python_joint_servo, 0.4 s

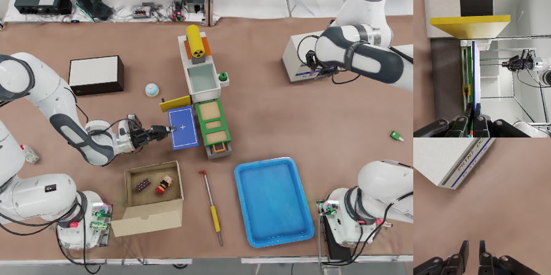R joints -32 -13 46 -134 10 125 47, 468 -392 254, 0 0 -100, -61 -79 0, 15. L joints 12 36 -26 -154 -117 100 106, 310 167 107, 27 -96 1, -3 0 100, 3. Camera -86 18 1053, 35 1 -94, -1 -100 -1
right.servo_j([-0.561, -0.225, 0.806, -2.332, 0.182, 2.186, 0.819])
right.gripper.move(0.015)
left.servo_j([0.210, 0.625, -0.461, -2.693, -2.049, 1.752, 1.854])
left.gripper.move(0.003)

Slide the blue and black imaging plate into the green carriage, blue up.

left.servo_j([0.178, 0.731, -0.428, -2.612, -2.020, 1.770, 1.856])
left.gripper.move(0.000)
